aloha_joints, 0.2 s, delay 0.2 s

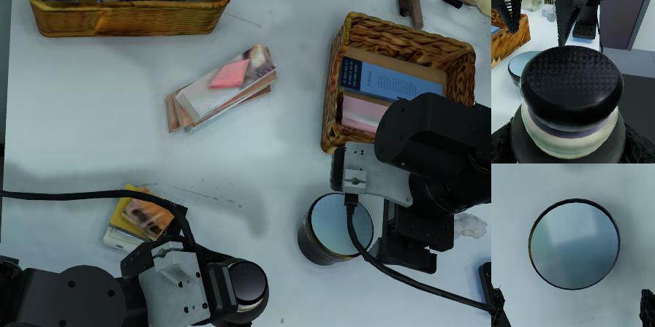R joints 76 85 63 -59 0 0, 71 -121 115, 4 16 -99, 97 -25 0, 93. L joints -101 64 15 31 -20 -6, -12 63 150, 15 -94 -29, -99 -15 0, 61. Camera -123 198 733, 37 -25 -89, -10 -97 23
[-1.770, 1.108, 0.263, 0.533, -0.350, -0.104, 0.65, 1.325, 1.485, 1.105, -1.022, 0.002, -0.001, 0.99]

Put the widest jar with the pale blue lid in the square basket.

[-1.770, 1.108, 0.263, 0.533, -0.350, -0.104, 0.60, 1.318, 1.544, 0.999, -0.814, -0.010, -0.006, 1.00]
